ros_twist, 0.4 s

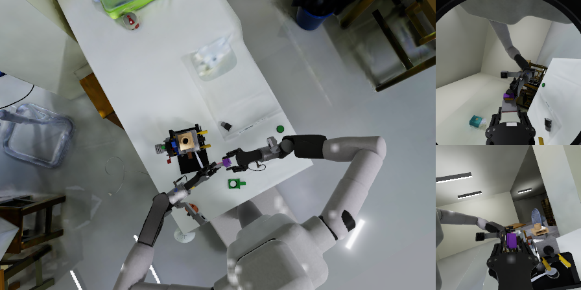R 326 -55 258, 31 89 34, 93 -21 -28, 37. L 341 -6 251, 7 -99 12, -29 -13 -95, 43. Camera 352 -34 1318, 5 -2 -100, -55 -84 -1

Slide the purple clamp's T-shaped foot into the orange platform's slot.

right_twist: {linear: {x: -0.033, y: -0.095, z: -0.036}, angular: {x: 0.00, y: 0.00, z: 0.00}}
right_gripper: {position: 0.037}
left_twist: {linear: {x: 0.002, y: 0.001, z: -0.001}, angular: {x: 0.00, y: 0.00, z: 0.00}}
left_gripper: {position: 0.000}
